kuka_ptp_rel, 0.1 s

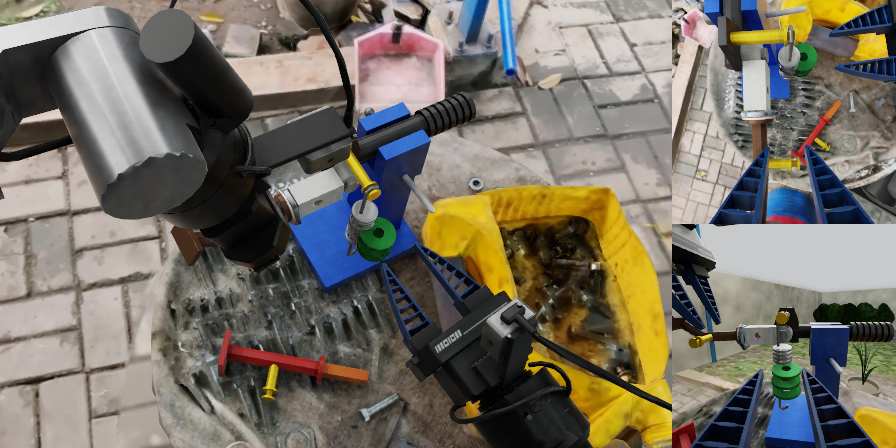R joints -2 -47 21 -115 -7 -11 -60, 447 -109 163, 77 62 11, 63 -78 0, 38. L joints -114 58 -86 -94 110 62 88, 445 31 215, 25 -32 -91, -85 -53 -4, 34. Camera 94 1 849, 50 -5 -87, 3 -100 7

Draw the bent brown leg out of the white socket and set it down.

R: GRIP(38.7)
L: PTP_REL {A1 0.52, A2 -1.21, A3 0.42, A4 4.18, A5 1.20, A6 2.61, A7 3.53}
L: GRIP(33.9)
